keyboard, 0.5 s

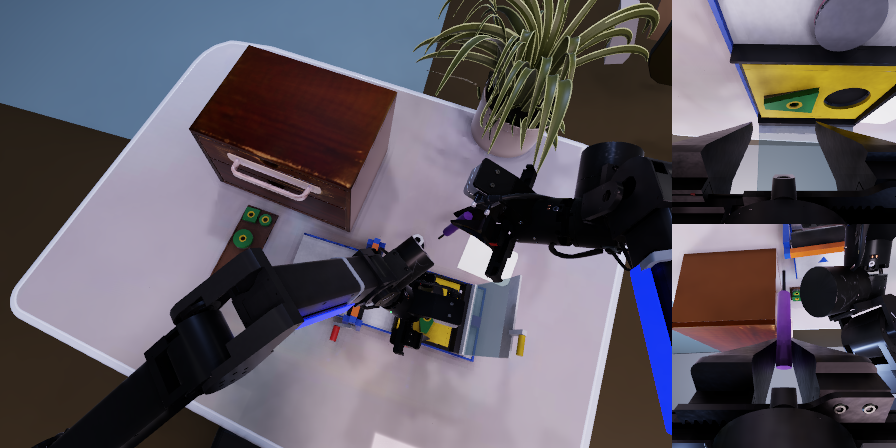R 174 495 214, -65 68 33, -46 -1 -89, 13. L 163 728 104, 60 77 -22, 32 2 95, 65. Camera 803, -2 92 39, 100 2 0

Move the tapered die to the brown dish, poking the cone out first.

R> x13 L> d1
